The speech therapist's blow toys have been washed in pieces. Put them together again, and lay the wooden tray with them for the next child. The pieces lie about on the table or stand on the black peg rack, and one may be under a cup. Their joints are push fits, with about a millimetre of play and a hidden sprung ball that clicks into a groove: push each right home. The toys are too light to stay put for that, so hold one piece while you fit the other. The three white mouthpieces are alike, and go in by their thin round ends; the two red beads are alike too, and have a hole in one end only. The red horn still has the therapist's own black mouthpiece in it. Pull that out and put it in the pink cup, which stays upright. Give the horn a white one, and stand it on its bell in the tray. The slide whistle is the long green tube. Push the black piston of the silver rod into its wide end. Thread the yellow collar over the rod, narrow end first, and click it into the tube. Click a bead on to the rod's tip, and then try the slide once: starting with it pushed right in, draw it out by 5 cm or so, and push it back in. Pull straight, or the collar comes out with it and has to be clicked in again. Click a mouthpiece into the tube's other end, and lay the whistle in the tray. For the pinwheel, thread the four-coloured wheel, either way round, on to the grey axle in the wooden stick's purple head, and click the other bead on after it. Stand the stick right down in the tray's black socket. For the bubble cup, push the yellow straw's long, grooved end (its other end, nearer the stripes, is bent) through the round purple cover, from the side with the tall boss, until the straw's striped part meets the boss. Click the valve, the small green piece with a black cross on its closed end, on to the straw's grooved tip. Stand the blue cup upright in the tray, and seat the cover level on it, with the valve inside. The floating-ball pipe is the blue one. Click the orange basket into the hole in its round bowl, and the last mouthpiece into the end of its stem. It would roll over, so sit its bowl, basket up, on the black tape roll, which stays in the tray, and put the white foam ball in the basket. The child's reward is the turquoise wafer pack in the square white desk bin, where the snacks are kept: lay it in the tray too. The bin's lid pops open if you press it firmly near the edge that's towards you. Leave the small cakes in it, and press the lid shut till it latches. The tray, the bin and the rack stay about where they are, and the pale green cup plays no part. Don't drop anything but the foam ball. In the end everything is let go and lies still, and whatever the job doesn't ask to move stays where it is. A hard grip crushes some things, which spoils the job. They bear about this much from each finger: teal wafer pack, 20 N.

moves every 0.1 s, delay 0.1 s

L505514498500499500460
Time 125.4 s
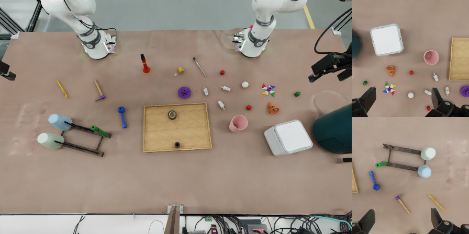C570 R363611324499600508400499504085e365568434 L615615321498600499400498493085e627566440

L511528496500498500460
L516540494500497500460
L515534495500497500460
L516536496500497500460
L516536495500497499460
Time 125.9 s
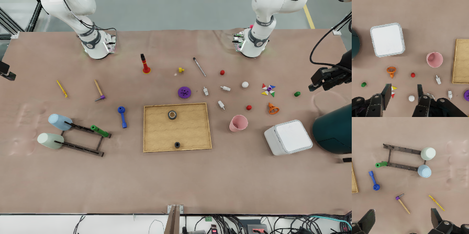C570 R363611324499600508400499504085e365568434 L618625320498600500400498490034e627567439

L518540494499497499475
L514531496499498499490
L516533496499498499500
L517534495499498499500
L520539494499497499500
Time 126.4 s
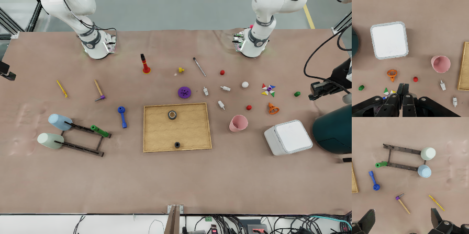C570 R363611324499600508400499504085e365568434 L623639317498600500401498487001e628567438

L517531496
L517533495500498499500
L517535494500498499500
L519539493499498499500
L516531494
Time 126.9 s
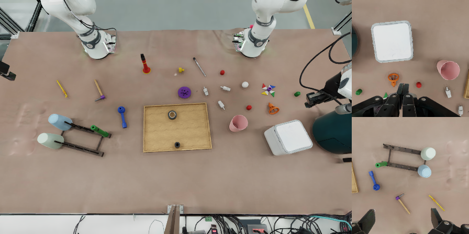C570 R363611324499600508400499504085e365568434 L628651316498600500401498483001e629567436

L517534495500498498500
L518535494
L520539493499498498500
L517531494
L518533494499498498500
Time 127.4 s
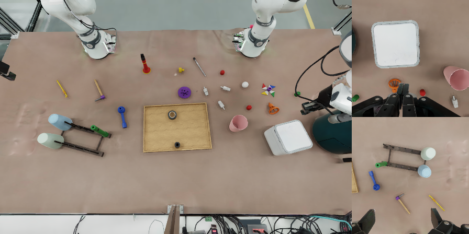C570 R363611324499600508400499504085e365568434 L633665314498600500402498480001e630569431

L519535494500498498500
L520537494
L517530495500498498500
L515528495
L513524495
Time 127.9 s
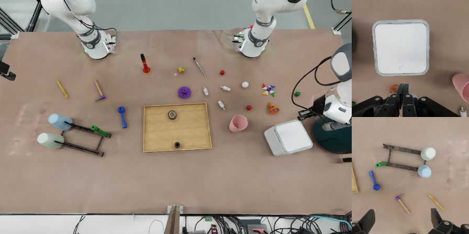C570 R363611324499600508400499504085e365568434 L638678312498600501403499476001e631571426

L511521496499499498500
L511519497
L510514498
L508511498
L507509498
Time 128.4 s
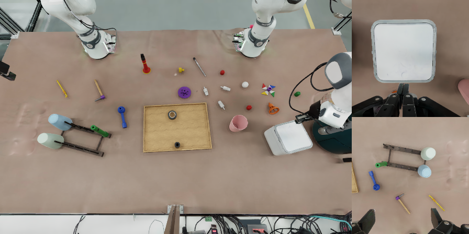C570 R363611324499600508400499504085e365568434 L640686311499600501403499475001e631573422

L506509499
L506509499
L506510499
L506509499
L506507499
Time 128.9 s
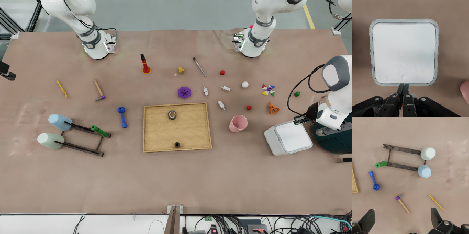C570 R363611324499600508400499504085e365568434 L640689311499600501403499475001e631574420

L506504500
L505501500
L505500500
L505499500
L505499500
L505499500
L505499500
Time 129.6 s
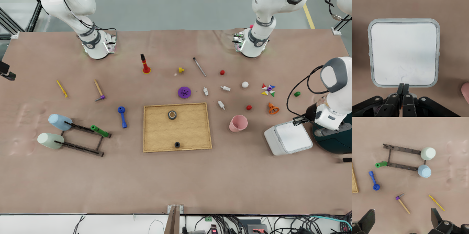C570 R363611324499600508400499504085e365568434 L640690311499600501403499475001e631574420

L505499501
L503499501
L502499501
L502499501
L502499501
L502499501
hold
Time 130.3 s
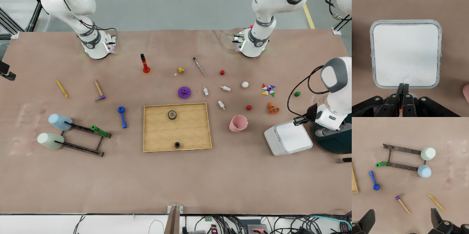C570 R363611324499600508400499504085e365568434 L641690310500600500403500475001e631574420

hold
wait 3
L499506501
L499513501
L499519501
L499523500
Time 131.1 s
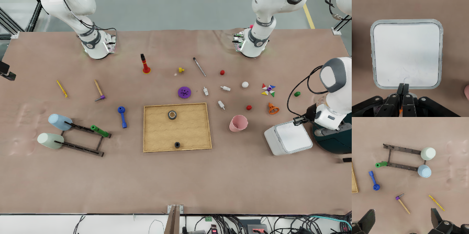C570 R363611324499600508400499504085e365568434 L641692311500600500403500475001e632574419

L499524498
L499524496
L499522495
L499519495
L499516495
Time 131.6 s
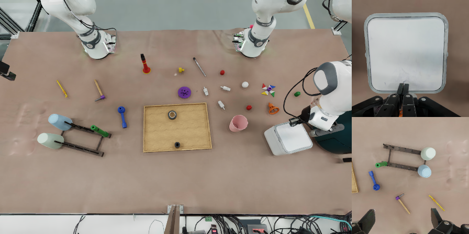C570 R363611324499600508400499504085e365568434 L641699312500600500403500475001e632575417

L499513495
L499511496
L499511496
L499510496
L499511496
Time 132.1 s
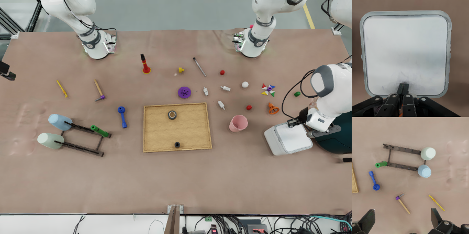C570 R363611324499600508400499504085e365568434 L641702311500600500403500475001e632576416

L499511496
L499511496
L499511496
L499512496
L499514496
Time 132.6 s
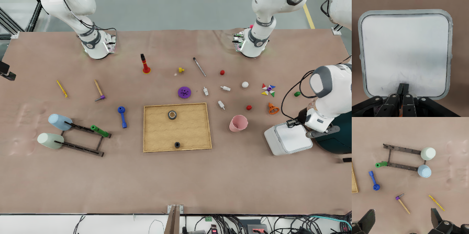C570 R363611324499600508400499504085e365568434 L641703311500600500403500475001e632576415

L499515496
L499515496
L499514496
L499514496
L499514496
L499514496
L499514496
L499514496
L499514496
L499514496
L499514496
L499514496
L499514496
L499509497
L499505497
L498496498
L498488500
L495481510
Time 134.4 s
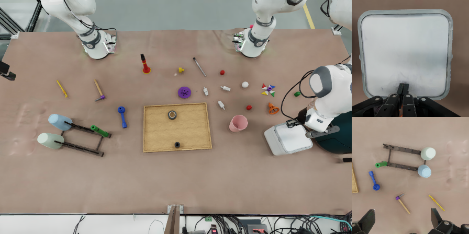C570 R363611324499600508400499504085e365568434 L641703311500600500403500475001e632576416

L492476521
L490470530
L488468538
L488464535
L489462531
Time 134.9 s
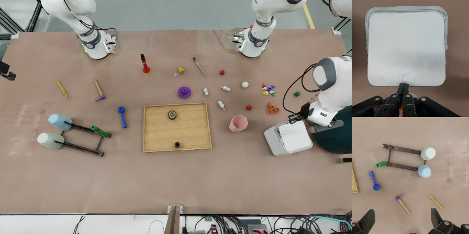C570 R363611324499600508400499504085e365568434 L641696316500600499403500476001e631573422

L491470521
L492481514
L493491509
L494498507
L494499505
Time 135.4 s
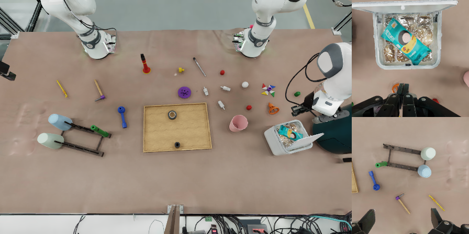C570 R363611324499600508400499504085e365568434 L639687321500600499403500476001e631569431

L494498504
L494497503
L494497503
L494497503
L495497503
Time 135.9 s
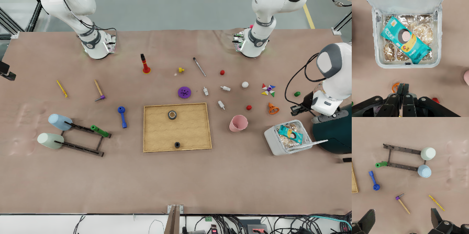C570 R363611324499600508400499504085e365568434 L639688322500600499403500476001e631569431

L496497502
L499497501
L500497500
L501498500
L501498500
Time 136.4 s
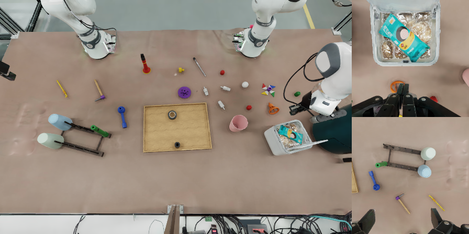C570 R363611324499600508400499504085e365568434 L638688323500600500403500475001e630569431

L501498500
L501498500
L501498500
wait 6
L502504494498492497540
L503506488497485494540
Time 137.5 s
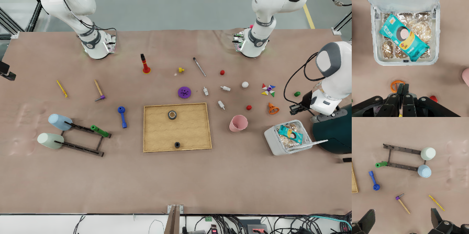C570 R363611324499600508400499504085e365568434 L638687323500600500403500474002e630569431

L502509483495480492540
L499513479493478491540
L498517476492477492539
L498520475492477492526
L499522475491477493514
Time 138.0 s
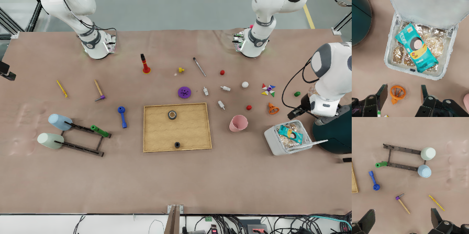C570 R363611324499600508400499504085e365568434 L640687319513599496414509449060e630569430

L500522474491477493500
L501521472490477493500
L502520472489477493500
L501517475492484495500
L500516476492486496500
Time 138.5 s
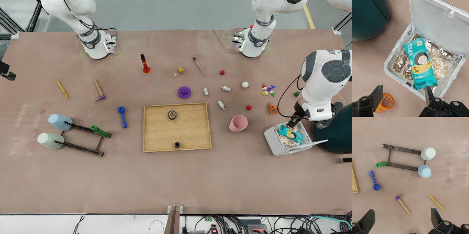C570 R363611324499600508400499504085e365568434 L640691314525596490435509425067e628571426

L500515476493487497500
L501514477493487496500
L500513480495491498500
L499514480495492498500
L500514480494492498500
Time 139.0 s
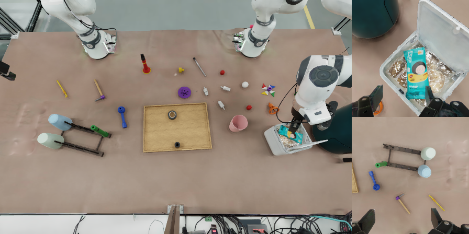C570 R363611324499600508400499504085e365568434 L641693310532594487448506415067e627572422

L500515480493490497500
L500515479493490497500
L498514482495493498500
L498513484497497499500
L498512486
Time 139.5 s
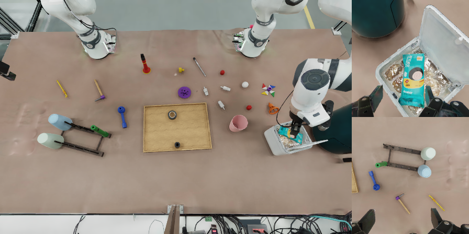C570 R363611324499600508400499504085e365568434 L641694307537592484459501409067e626574420

L499511488
L499510488
L499510489
L498510489
L498510489
L498510489
L498510489
L498510490
